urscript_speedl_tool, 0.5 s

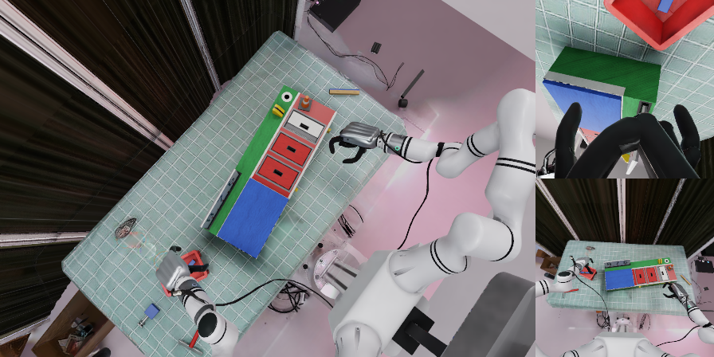R 214 971 219, -55 58 -60, -74 0 68, 37, tips -23 90 124, -43 119 151, -31 77 82, -45 76 74, -65 69 67. L -234 963 -94, 43 81 41, -87 23 44, 93, tips 27 74 137, 42 155 146, 39 79 96, 49 70 65, 58 73 48. Camera 1123, -1 99 15, 100 1 0

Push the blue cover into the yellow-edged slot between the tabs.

speedl(in_tool([0.019, -0.008, 0.048, -0.04, 0.20, 0.31]), a=5) # right
rq_move(148) # right
set_thumb([0.000, 0.000, 0.000]) # right
set_index([0.000, 0.000, 0.000]) # right
set_middle([0.000, 0.000, 0.000]) # right
set_ring([0.000, 0.000, 0.000]) # right
set_little([0.000, 0.000, 0.000]) # right
speedl(in_tool([-0.069, -0.071, 0.037, -0.11, -0.10, -0.29]), a=5) # left
rq_move(1) # left
set_thumb([0.000, 0.000, 0.000]) # left
set_index([0.000, 0.000, 0.000]) # left
set_middle([0.000, 0.000, 0.000]) # left
set_ring([0.000, 0.000, 0.000]) # left
set_little([0.000, 0.000, 0.000]) # left
